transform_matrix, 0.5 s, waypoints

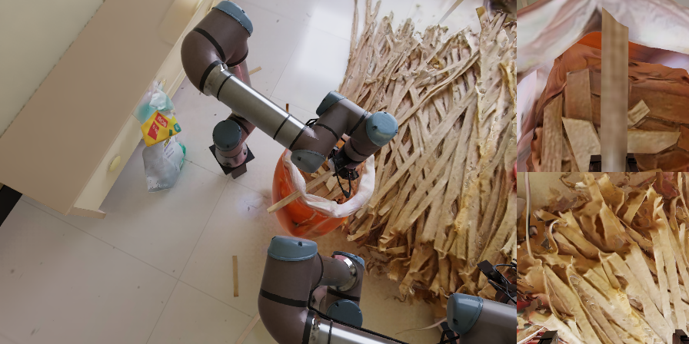R 377 -457 727, 49 -2 -87, -1 100 -3, 87. L 242 36 598, -13 -2 -99, -1 100 -1, 21. Camera -113 -28 1490, 14 22 -97, 85 -53 0
right matrix: -0.872 -0.009 0.490 0.377 -0.024 0.999 -0.024 -0.457 -0.490 -0.032 -0.871 0.727; gripper: 0.087
left matrix: -0.991 -0.007 -0.135 0.242 -0.005 1.000 -0.016 0.036 0.135 -0.015 -0.991 0.598; gripper: 0.021

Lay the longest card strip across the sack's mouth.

left matrix: -0.991 -0.007 -0.136 0.242 -0.005 1.000 -0.014 0.037 0.136 -0.013 -0.991 0.600; gripper: 0.046
